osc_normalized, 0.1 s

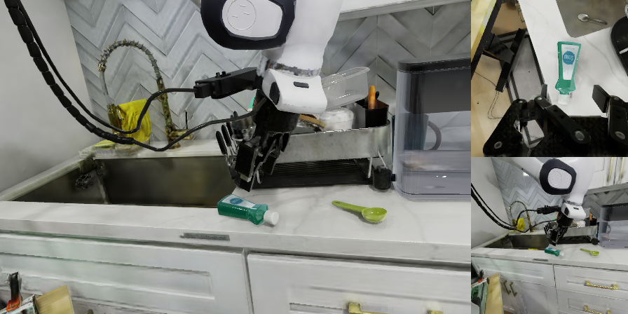R 488 -101 98, -11 37 -92, 94 33 2, 69. Camera 191 -502 312, 51 80 -32, 81 -57 -13

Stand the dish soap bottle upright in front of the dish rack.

[0.000, 0.004, -0.009, 0.013, 0.012, -0.019, -0.57]
